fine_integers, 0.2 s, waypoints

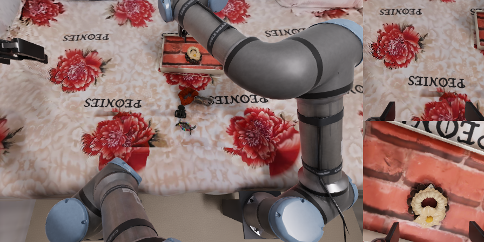R 760 -64 121, 1 -4 -100, 26 -96 4, 87. L 370 374 419, 47 2 -88, 2 -100 -1, 88. Camera 60 1 763, 39 0 -92, -1 -100 0
75997,-6402,12125,30760,4094,5,8673,37035,37356,41889,-30350,-274,-7522,8754

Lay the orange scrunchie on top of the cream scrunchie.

75908,-6338,12220,30747,4197,11,8711,37036,37359,41892,-30350,-274,-7522,8760
